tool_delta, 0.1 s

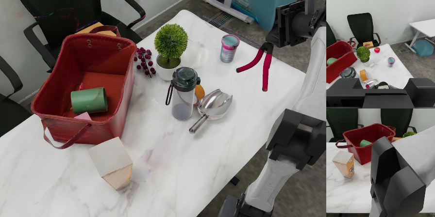R 304 563 647, -41 50 76, 89 3 46, 36. Camera 912, 0 81 59, 100 0 0

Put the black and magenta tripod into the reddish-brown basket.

R510492504500502498464
